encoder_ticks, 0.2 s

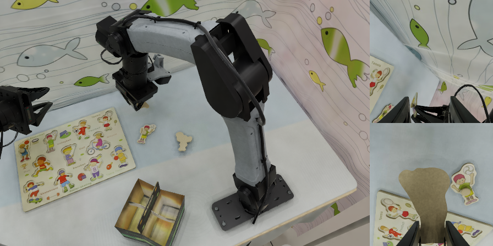R joints 24 111 89 -63 -7 95, 343 -53 96, 3 15 -99, -94 -33 -8, 23. L joints 6 90 54 -8 49 -64, 398 147 162, 55 -69 -46, 42 -25 87, 35. Camera -120 11 709, 48 -22 -85, -41 -91 0
2325,3310,3061,1332,1967,3125,23,2120,3076,2661,1958,2604,1325,35

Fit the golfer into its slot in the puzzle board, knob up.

2253,3301,3095,1375,1638,3045,18,2096,3078,2599,2109,2813,1013,37
